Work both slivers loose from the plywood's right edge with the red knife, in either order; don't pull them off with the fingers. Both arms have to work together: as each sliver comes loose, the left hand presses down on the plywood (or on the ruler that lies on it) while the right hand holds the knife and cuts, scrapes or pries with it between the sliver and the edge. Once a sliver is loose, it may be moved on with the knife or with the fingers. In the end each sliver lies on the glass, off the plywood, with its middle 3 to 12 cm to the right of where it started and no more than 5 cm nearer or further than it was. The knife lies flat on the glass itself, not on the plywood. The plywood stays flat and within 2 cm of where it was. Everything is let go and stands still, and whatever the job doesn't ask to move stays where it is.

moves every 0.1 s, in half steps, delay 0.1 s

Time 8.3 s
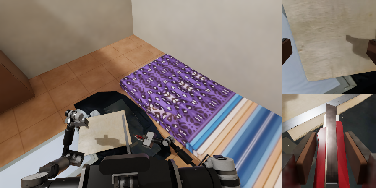C552 R488819368423553536543500590028e612782287 L363788380501600506600498506075e354765310

L573538543513508485500e485506487
L590542542513508483500e483504487
L604544537513506479500e481506485
L617548525512506473500e479508481
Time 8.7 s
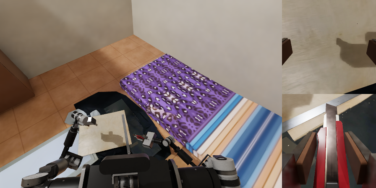C552 R488819368423553536543500590028e612782287 L381796390515597517599485499075e351766307

L626548512510506469500e477508479
L628548498506504466500e477508479
L629546484502500466500e479506481
L626542472498498464500e479506481
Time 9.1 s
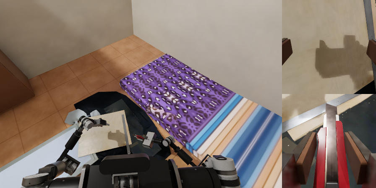C552 R488819368423553536543500590027e612782287 L410806392539589523592461495075e347768303

L619538463494496464500e481504481
L609536457490494465500e483504483
L597530454488494467500e483504483
L583526453488492469500e485504483
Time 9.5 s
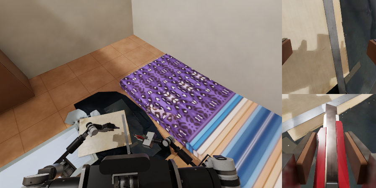C552 R488819368423553536543500590027e612782287 L435813385561576522578437501075e343769299

L569522456488490473500e485504483
L555518459487492477500e489502487
L540514466489494481500e491502489
L527512478493494488500e493502492
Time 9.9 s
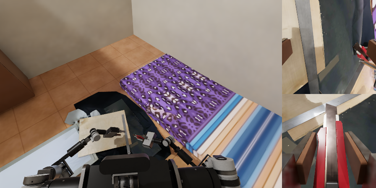C552 R488819368423553536543500590028e612782287 L450817376574564520563423511075e340769296

L515508487494496494500e496500496
L504502494e498500498
hold
hold
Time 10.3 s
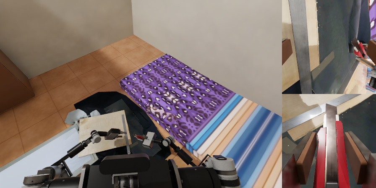C552 R488819368423553536543500590028e612782287 L452818374576562519560421515075e339770296

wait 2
Re496502498
R498500500496502500490e494502498
R494500498492506501490e494500502
R492498498488506503490e492500501
R492498494484508505490e488502501
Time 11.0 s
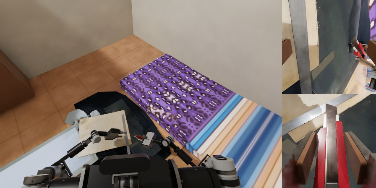C552 R488819367424554536545505589028e611782287 L452818374576562519560421515075e339770296

R492498496480510505490e488502501
R490500493476510504490e484502503
R488496493474514506490e482502503
R489496491470516506490e482502503
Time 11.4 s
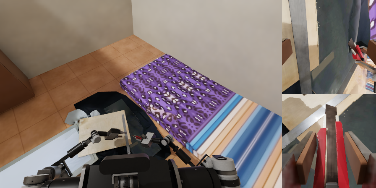C552 R486819366424556533551521583028e608782288 L452818374576562519560421515075e339770296

R489498491468516506490e480502505
R487496491468518506490e478502505
R487496491464522506490e478502505
R487496491462522506490e476500504
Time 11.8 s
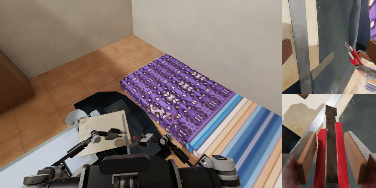C552 R483819363425560528560543568027e604783289 L452818374576562519560421515075e339770296

R489496489462524506490e476500502
R489494489462526506490e476500502
R489494489460526505490e474500504
R491494487458528503490e472500504
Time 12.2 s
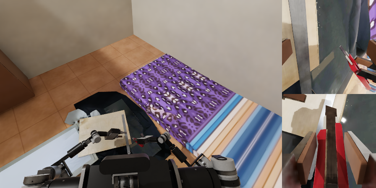C552 R481818361427565523568562540027e599783290 L452818374576562519560421515075e339770296

R493494488458528503490e472500504
R493494490460530503490e472498504
R493494488460532501490e472498504
R493492488458530499490e472498506
